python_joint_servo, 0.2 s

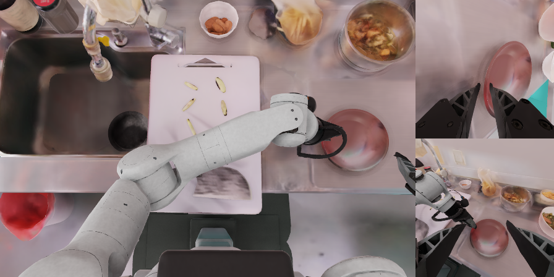R joints -132 -64 167 -128 16 48 82, 253 -400 260, 74 33 -58, 39 -92 -3, 82. L joints 48 -99 -20 -71 -122 26 57, 330 -298 31, 4 -57 -82, -12 -82 56, 23. Camera 140 11 861, 21 1 -98, 1 -100 -1
right.servo_j([-2.296, -1.110, 2.907, -2.241, 0.280, 0.835, 1.438])
right.gripper.move(0.082)
left.servo_j([0.835, -1.723, -0.342, -1.232, -2.130, 0.450, 0.993])
left.gripper.move(0.023)

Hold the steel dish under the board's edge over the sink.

left.servo_j([0.834, -1.726, -0.342, -1.228, -2.130, 0.449, 0.991])
left.gripper.move(0.000)
